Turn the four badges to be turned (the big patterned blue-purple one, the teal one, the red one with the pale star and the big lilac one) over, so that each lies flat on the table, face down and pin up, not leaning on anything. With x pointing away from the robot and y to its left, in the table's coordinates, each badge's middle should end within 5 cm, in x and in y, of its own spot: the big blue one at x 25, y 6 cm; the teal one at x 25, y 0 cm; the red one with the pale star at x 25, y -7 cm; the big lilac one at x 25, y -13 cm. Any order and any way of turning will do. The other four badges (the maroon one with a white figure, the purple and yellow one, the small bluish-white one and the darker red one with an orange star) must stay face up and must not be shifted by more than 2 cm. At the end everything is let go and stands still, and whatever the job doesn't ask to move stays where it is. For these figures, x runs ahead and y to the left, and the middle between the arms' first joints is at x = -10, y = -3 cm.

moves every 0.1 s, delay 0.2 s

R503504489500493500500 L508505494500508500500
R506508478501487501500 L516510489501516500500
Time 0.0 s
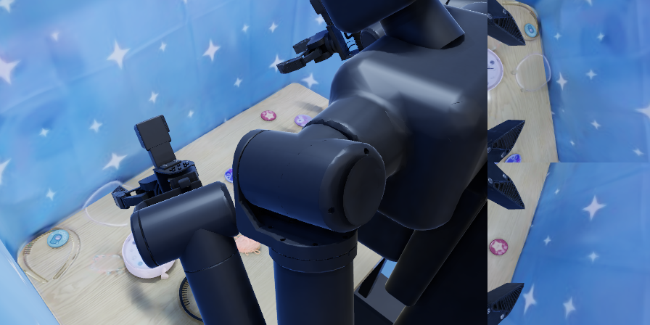C546 R528655502428558538547501588108e620644419 L451653391453557567583502556109e515639283

R512513475501486500500 L517518480499517501500
R512516474500485499500 L519520479498518500500
R512515475500485499500 L520520480498518499500e492448457
R512514475500485500500 L517519480499517500500e492454467
R511514474499485500500 L518519480499518500500
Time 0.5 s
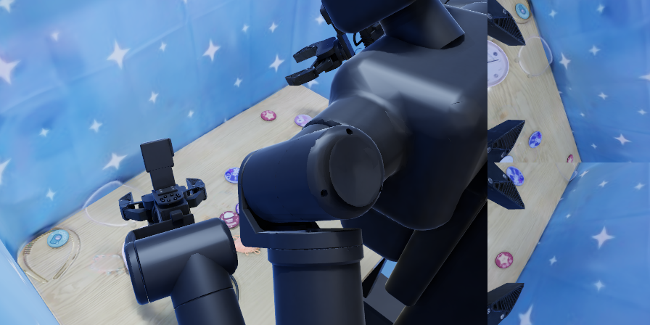C546 R530658490419556518522500598108e632640414 L461657386477554581596501527109e512621262

R511514475499485500500 L518519480499518499500
R511513475500485500500 L517517481499518499500
R511514475500485500500 L516517482499517500500
R511513474500485500500 L516516483500517500500
R511513474500485500500 L517516483500518499500
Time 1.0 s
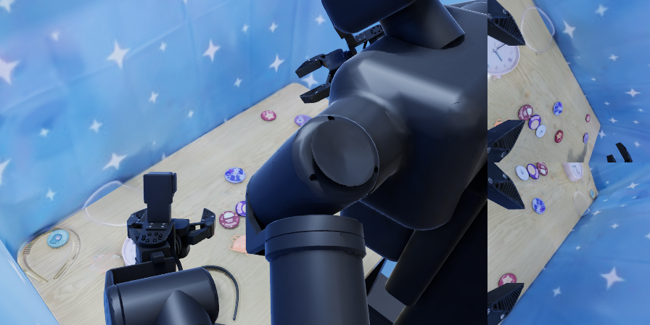C546 R534664476416555494493500600108e641634412 L471664377505554584600501494109e508606252

R506509485499491500500 L509511489500510500500
R505508487499493500500 L508509491500509500500
R505506484500490501500 L512508490500511499500
R506508483500490500500 L510510489499511500500
R504506491499495499500 L505506494500506500500
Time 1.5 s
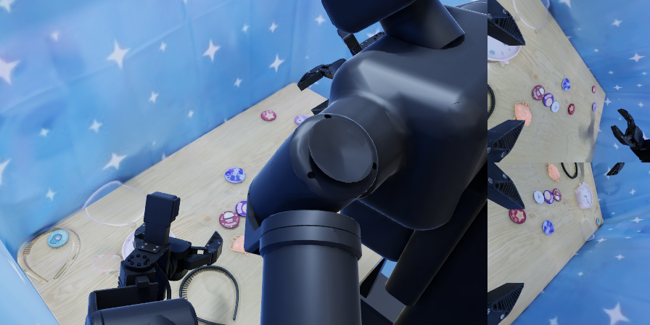C546 R538667466418553478473500596108e645631412 L477669371525553581595500470109e504603252

R503504492499496500500 L501502499
R503504491500495500500
R503505491500495500500
R502504493500496500500
R502504494500496500500
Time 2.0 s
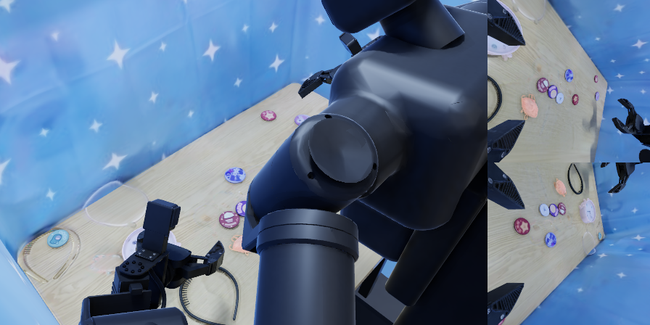C546 R539669462421553470465500593108e646630413 L479671370529553580594500465109e502602252

R503503493500496500500
R503503493500496500500
R502503495499497500500
R501502498
hold
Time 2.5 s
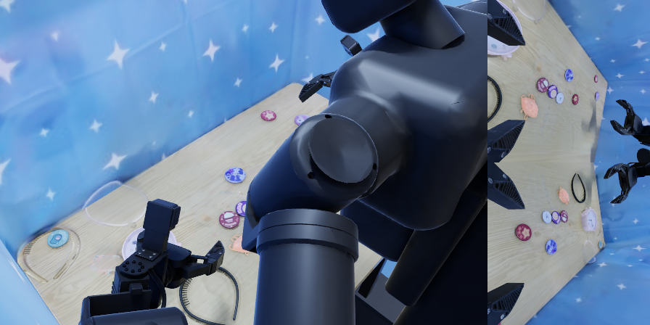C546 R540670459422553466459500591108e647630413 L479671370530553580594500465109e502602252

hold
hold
L503504510500500500471
L505508519500499500471
L507509524500499500474
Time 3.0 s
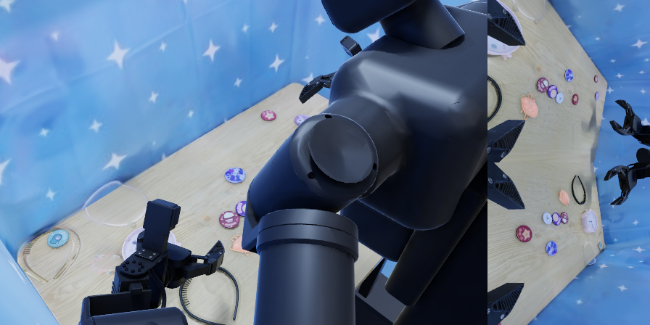C546 R540671459423553465459500591108e646630413 L479671371529553580594500466106e500604253

L507509525500500500486
L507508525
L506508525500499501500
L506509524
L508508525
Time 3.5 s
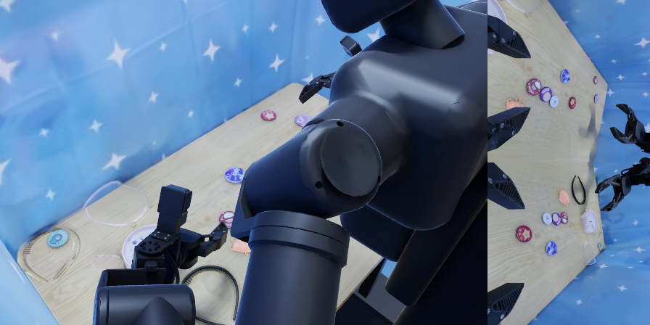C546 R540671459423553465459500591108e646630414 L482676382528553580594500467079e494609257

L506509526
L505509526500499500500
R496506509500507501461 L505508526
R492512519500515501461 L506508525500499500500
R491516523499518502466 L505509525
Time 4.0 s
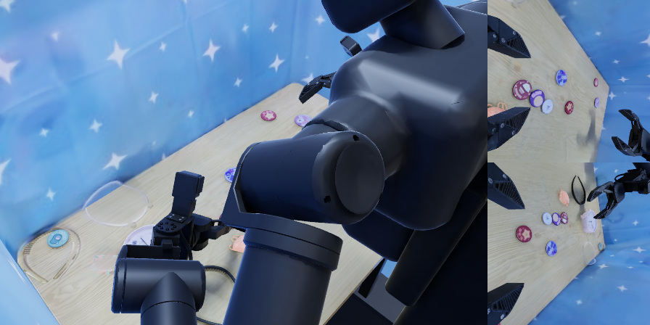C546 R540671460421552468462499592104e646631412 L486681396527554580595499468079e490620266

R490515522499518502482 L505508526501499501500
R490516523499518502500 L505508526
R490514522499518503500 L506509526500498500500
R491515522499518503500 L506509526
R491516522499518502500 L506508526
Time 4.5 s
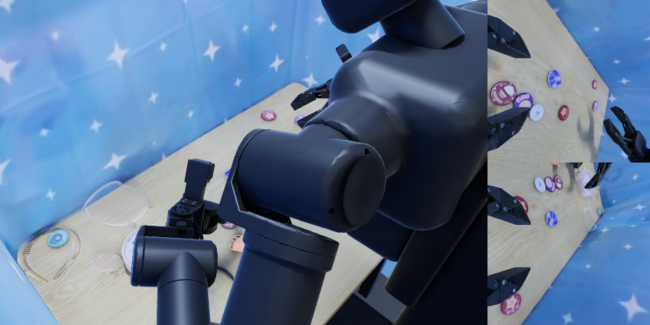C546 R535678471414550492490499600070e641635405 L489685407525554580595500470079e491629275

R490515523500518502500 L505509525
R490514522500518502500e489507492 L505509525500498500500
R490515521500518502500e491505495 L506509525
R491517520500516502500 L507509526
R490516521500517503500 L505510526
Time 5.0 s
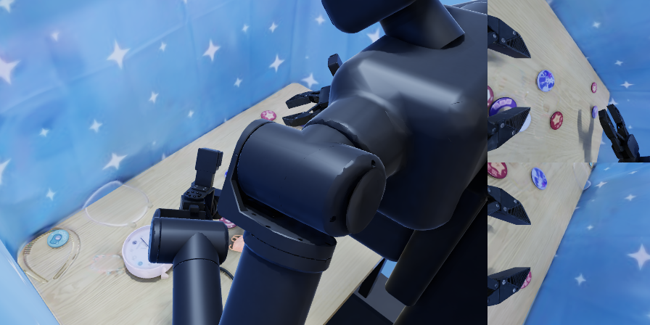C546 R531687485415546524526499596070e633641398 L492690421524554581596500472079e492638287

R490515523500518503500e484507498 L506509525500499501500
R493508512500510502500e500500507 L503505515
R494508509500508500500 L504505513
R495509514501511500500 L502508515500499500500
R493509512500510501500e492503505 L504507516
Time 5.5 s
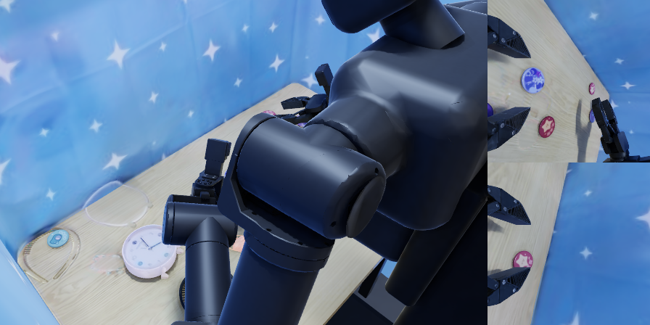C546 R527692494421543543548500588070e628644397 L495694430523554581596500473079e494643296

R496505508500506501500e505498512 L501503509
R497504506501504500500 L500502507
R497505507501505500500 L501504508
R496504507500506501500e500500509 L502504508500499500500
R497503507500505501500e504498512 L501503507
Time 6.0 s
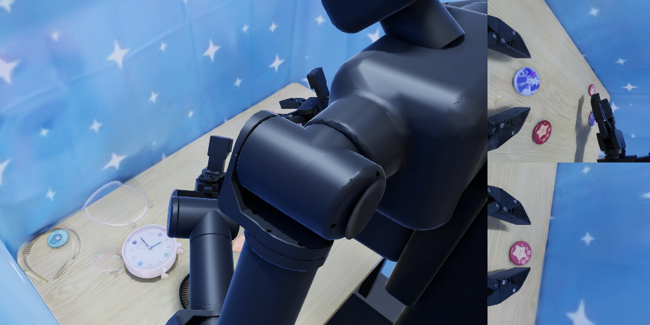C546 R525696499427542555560500580070e625645400 L496696436522554581596500473079e495645301

R498503505501503499500 L501503506
R498503505501504500500 L501503506
R497503505500504500500 L501503506
R498503504500503500500e503498511 L500502505
R499501503e506497511 L499501503
